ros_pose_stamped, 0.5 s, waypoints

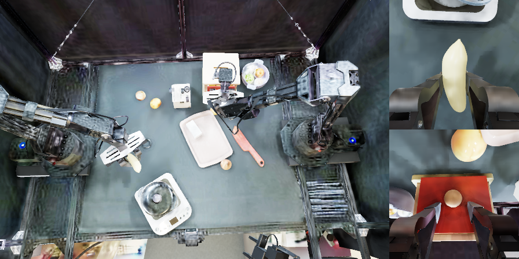R 207 -140 75, 71 -4 -70, 7 100 1, 38. L -66 196 90, -17 -12 -98, -54 84 -1, 21. Camera -284 -14 951, 36 -1 -93, -5 -100 0
right_pose: {position: {x: 0.2072, y: -0.1398, z: 0.0750}, orientation: {x: 0.034, y: 0.922, z: -0.007, w: 0.387}}
right_gripper: {position: 0.0379}
left_pose: {position: {x: -0.0661, y: 0.1958, z: 0.0896}, orientation: {x: 0.280, y: -0.954, z: 0.033, w: 0.101}}
left_gripper: {position: 0.0215}

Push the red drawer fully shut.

right_pose: {position: {x: 0.2179, y: -0.1403, z: 0.0754}, orientation: {x: 0.034, y: 0.921, z: -0.009, w: 0.388}}
right_gripper: {position: 0.0382}
left_pose: {position: {x: -0.0660, y: 0.1958, z: 0.0896}, orientation: {x: 0.281, y: -0.954, z: 0.033, w: 0.100}}
left_gripper: {position: 0.0113}
